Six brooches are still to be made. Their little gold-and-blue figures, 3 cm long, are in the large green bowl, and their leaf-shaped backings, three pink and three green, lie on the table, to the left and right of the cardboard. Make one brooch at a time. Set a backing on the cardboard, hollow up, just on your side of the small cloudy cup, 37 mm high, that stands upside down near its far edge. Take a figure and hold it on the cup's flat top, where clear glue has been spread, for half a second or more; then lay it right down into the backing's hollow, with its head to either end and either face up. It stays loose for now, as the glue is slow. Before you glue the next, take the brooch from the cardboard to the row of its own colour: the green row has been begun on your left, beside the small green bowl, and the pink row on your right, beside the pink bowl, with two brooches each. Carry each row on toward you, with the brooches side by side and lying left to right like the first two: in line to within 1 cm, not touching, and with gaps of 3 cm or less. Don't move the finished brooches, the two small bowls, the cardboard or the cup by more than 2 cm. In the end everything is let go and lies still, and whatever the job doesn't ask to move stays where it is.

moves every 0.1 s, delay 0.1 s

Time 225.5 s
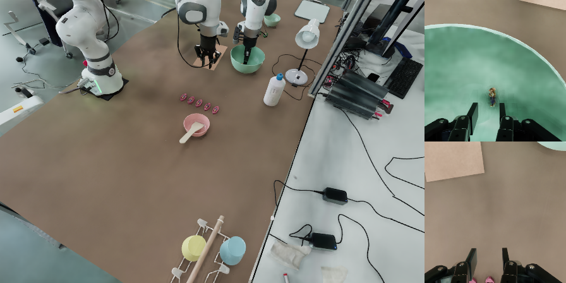C555 R504686504500600499590500456037e407552489 L563709549502600507518493598031e536604657

R502501501 L497498504
R502501501 L497498504
R502501501 L497498504
R502501501 L498498504
R502501501 L498498504
R502501501 L499499504
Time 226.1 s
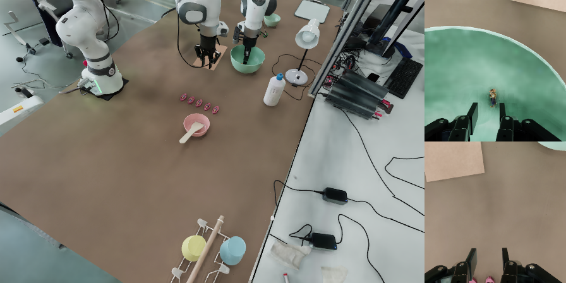C555 R504686504500600500590500456037e407552489 L563709549502600507518493598031e536604657

R502501501 L499499504
R502501501 L500500503
R502501501 L500500502
R502501501
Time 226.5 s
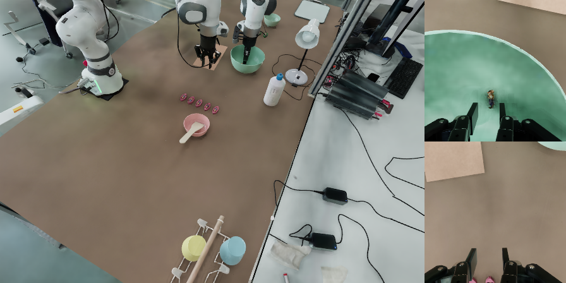C555 R504686504500600500590500456037e407552489 L563708550502600508518492598031e536603657

R502501501
R502501501
R502501501
R502501501
R502501501 L498502501502499500469
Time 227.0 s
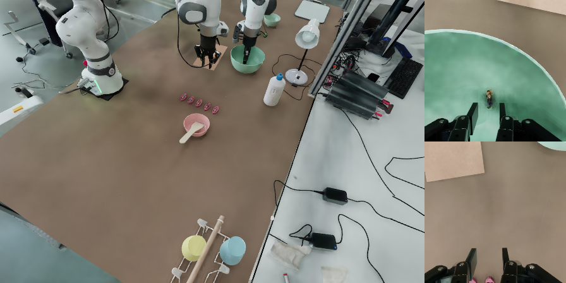C555 R504686504500600500590500456037e407552489 L563708550502600508518492598031e537603657

L497505504504499500469
L497506505505499499469
L497507503505499499485
L498506499504499498500
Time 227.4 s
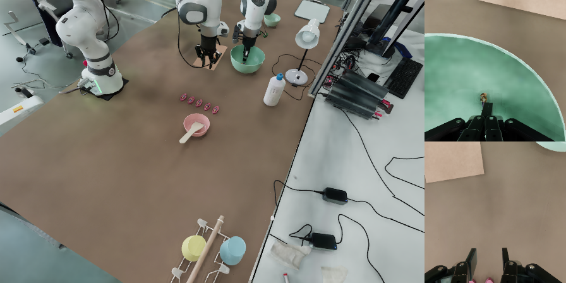C555 R504687505500600500590500456037e408552489 L562709553501599511518489598000e537603657

L500505496502498498500
L502505493
L504505492500498498500
L504506492500498498500
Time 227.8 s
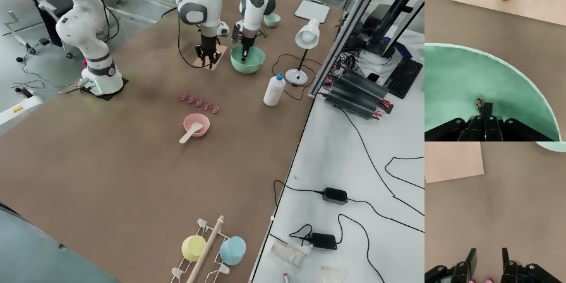C555 R504687505500600500590500456037e408552489 L561709554501599514519486597000e536603657

L504508492500498498500
L504508492
L504508491
L504508491500498498500
L505508490499498498500
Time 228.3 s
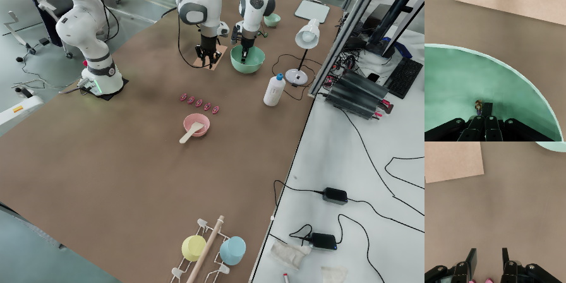C555 R504687505500600500590500456037e408552489 L561711555501599515519486597000e536604656

L505508490499498498500
L505508491499498498500
L505507490499498498500
L505506490499498498500
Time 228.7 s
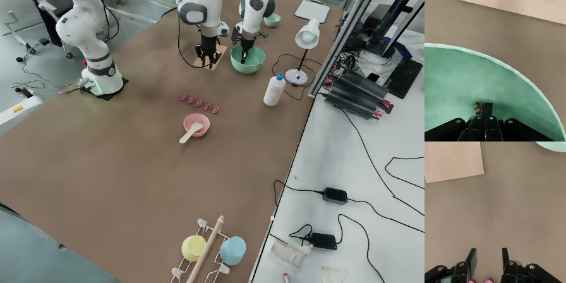C555 R504687505500600500590500456037e408552489 L560712555501599515519485597000e536605656

L505505488499498498500
L505504487499498498500
L504504486499498498500
L504504485499498498500
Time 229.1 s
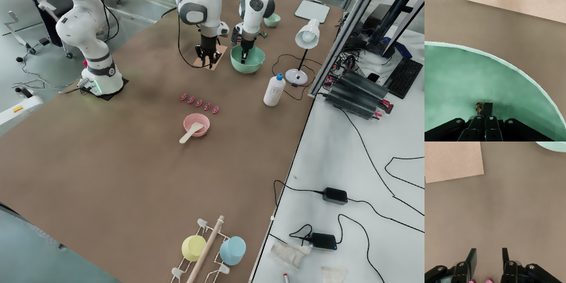C555 R504687505500600500590500456037e408552489 L560713554501599515519485597000e536606656

L504504485
L504504486
L504504486
L504504486
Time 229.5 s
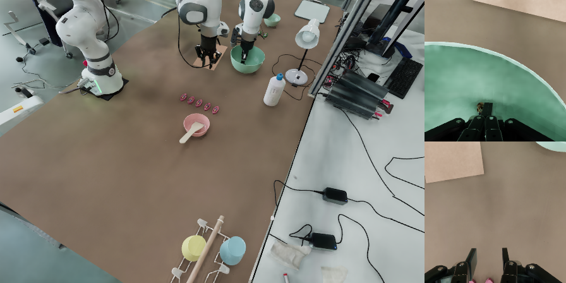C555 R504687505500600500590500456037e408552489 L560713552501599515518486597000e535607655

L504504486
L504505486
L504505486
L504505486
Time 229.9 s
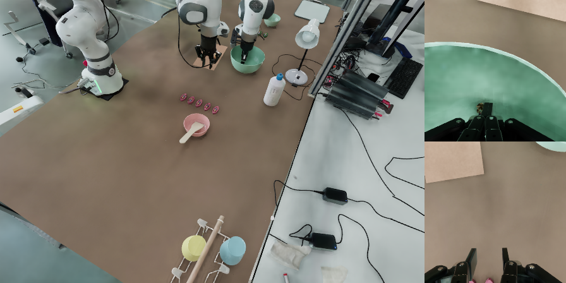C555 R504687505500600500590500456037e408552489 L560713551501599515518485597000e534609653

L505504488
L505504489
L505503491
L505503492
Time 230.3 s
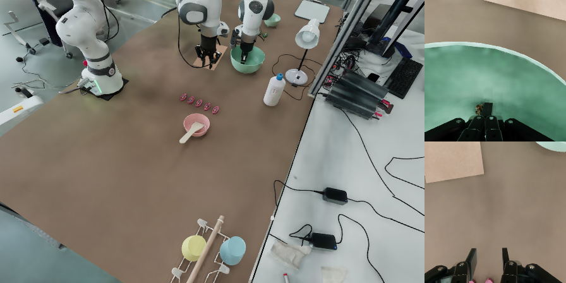C555 R504687505500600500590500456037e408552489 L560713549501599515517485597000e533612652

L505500493
L505497493
L505494492
L505491493
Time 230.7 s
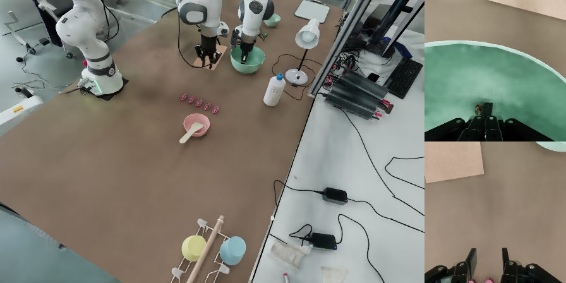C555 R504687505500600500590500456037e408552489 L560713549501599515517485597000e533612652

L506489492499500499531
L507487491499500499531
L506489492499500499530
L505492492499500499517
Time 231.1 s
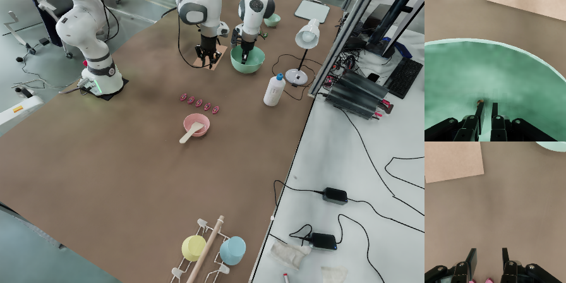C555 R504687505500600500590500456037e408552489 L560711548502599515517485597020e532612652

L504496493499500499505
L503499494
L504500495
L504500495
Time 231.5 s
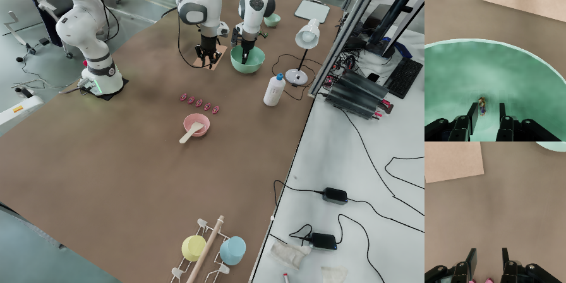C555 R504687505500600500590500456037e408552489 L560709548502599515516485597031e532612652

L504500495
L503500496
L501500497
hold
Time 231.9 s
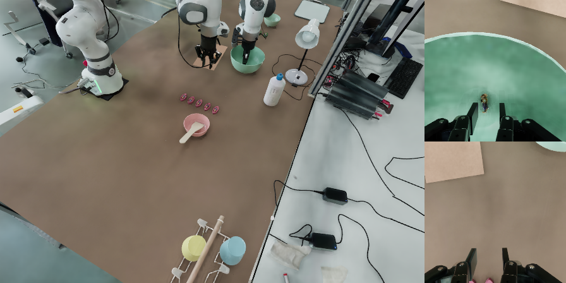C555 R504687505500600500590500456037e408552489 L562709547503599514516486598031e531613651

hold
hold
hold
hold
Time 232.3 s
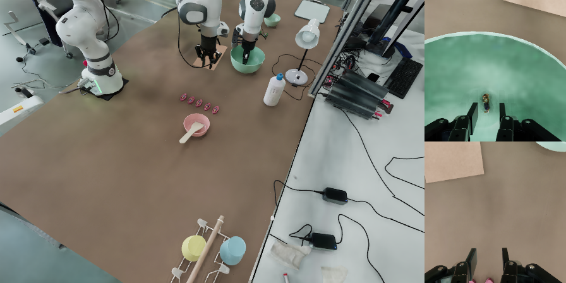C555 R504687505500600500590500456037e408552489 L561709546503599514516486598031e531614651

L500501500496499501469
L500503498491498502469
L500504498488497502469
L498503503488496503486
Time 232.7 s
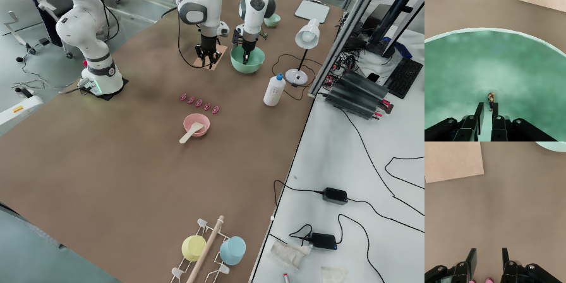C555 R504687505500600500590500456037e408552489 L562710544502600509516491598007e532614652

L495498509492496502500
L492494512496496502500
L490492512498497501500
L489492509
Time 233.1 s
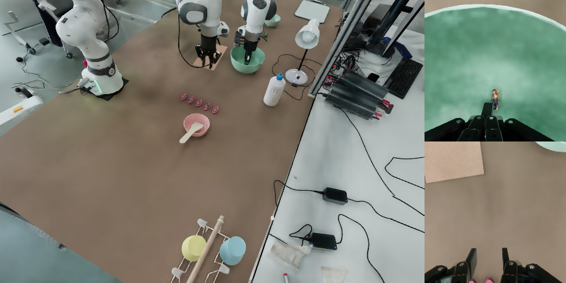C555 R504687505500600500590500456037e408552489 L564712543500600501515499599000e536609655

L490495508
L491497507
L492502510
L491506511
